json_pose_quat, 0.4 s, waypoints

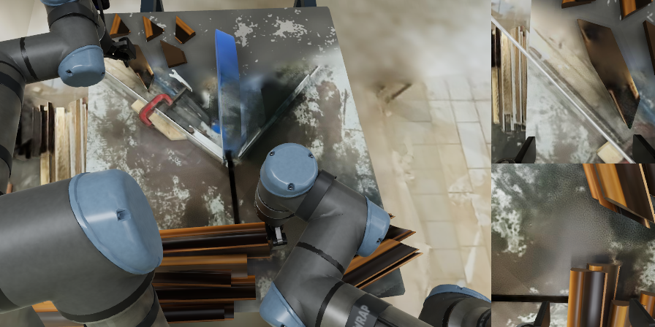R 350 -50 137, -1 0 -100, -100 -8 1, 74. L 762 302 134, 18 1 -98, 6 -100 0, 88. Camera 171 52 939, 36 -8 -93, -8 -100 5
{"right": {"position": [0.350, -0.050, 0.137], "rotation": [0.004, 0.736, -0.676, -0.001], "gripper": 0.074}, "left": {"position": [0.762, 0.302, 0.134], "rotation": [0.004, -0.995, -0.031, -0.092], "gripper": 0.088}}

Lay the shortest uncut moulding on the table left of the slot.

{"right": {"position": [0.341, 0.061, 0.112], "rotation": [0.000, 0.708, -0.707, -0.002]}, "left": {"position": [0.619, 0.367, 0.184], "rotation": [0.001, -0.999, 0.001, -0.046]}}
